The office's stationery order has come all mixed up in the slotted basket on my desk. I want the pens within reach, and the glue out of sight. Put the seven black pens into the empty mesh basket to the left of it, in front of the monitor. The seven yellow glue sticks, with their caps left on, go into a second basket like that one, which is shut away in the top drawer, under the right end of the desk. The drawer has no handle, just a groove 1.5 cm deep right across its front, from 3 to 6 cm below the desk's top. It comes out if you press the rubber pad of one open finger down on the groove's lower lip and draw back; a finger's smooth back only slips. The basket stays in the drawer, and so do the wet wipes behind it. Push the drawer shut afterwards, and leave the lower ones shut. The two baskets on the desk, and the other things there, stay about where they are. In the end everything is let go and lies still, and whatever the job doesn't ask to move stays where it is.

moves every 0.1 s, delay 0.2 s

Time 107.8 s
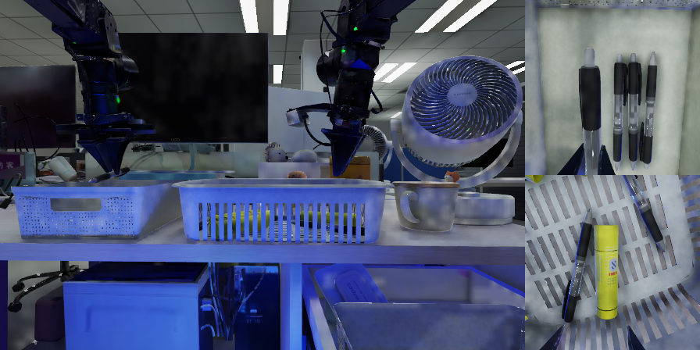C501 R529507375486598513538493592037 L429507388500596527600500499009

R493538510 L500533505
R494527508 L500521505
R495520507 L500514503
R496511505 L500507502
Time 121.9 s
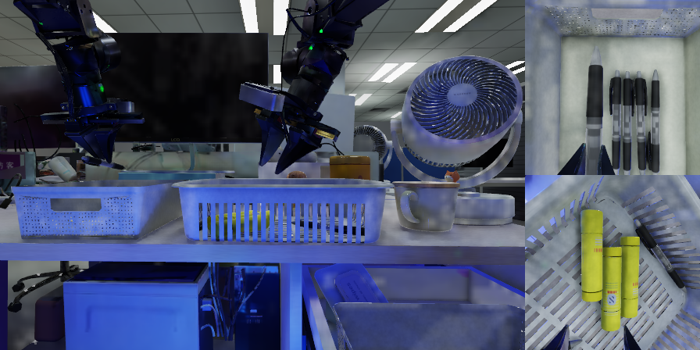C501 R501503369453588502435464567033 L426500388500589546600500498009

R495512501498500499500 L500515501
R489526500495500497500 L500532502
R485537499493500495500 L500543503
R486541496492501494500 L500542503
R489539495493501494500 L500534503
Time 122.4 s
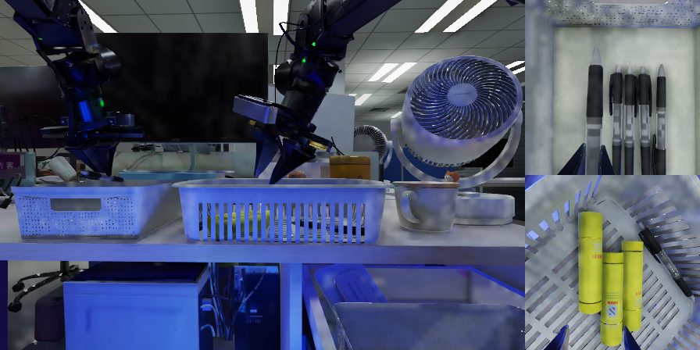C501 R497510369454589498434468568033 L426509388500590545600501499009

R494528497496501496500 L501519505503501500491
R497520498498501497500 L501511504
R499511500 L501504503
R500507501 L500501502
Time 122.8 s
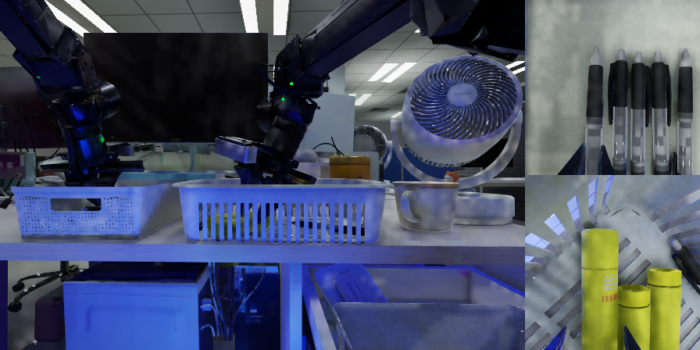C501 R493523367459591490432477570033 L426521387500589545600501499009

R501504501 L500500501501500500514
R501501502 L501500501501500500511
R501500502 L501499501501500500507
R501499502 L500497501
